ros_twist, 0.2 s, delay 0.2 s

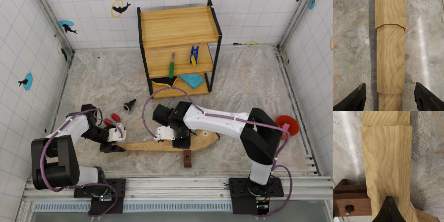R 167 -21 78, 3 -3 -100, 100 -4 3, 0. L 172 220 54, -1 -63 -78, -100 2 0, 53. Camera -179 5 951, 49 3 -87, 0 -100 -4

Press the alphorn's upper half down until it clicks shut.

right_twist: {linear: {x: 0.000, y: -0.002, z: -0.015}, angular: {x: 0.00, y: 0.00, z: 0.00}}
right_gripper: {position: 0.000}
left_twist: {linear: {x: 0.058, y: 0.098, z: 0.046}, angular: {x: -0.05, y: -0.07, z: 0.40}}
left_gripper: {position: 0.055}
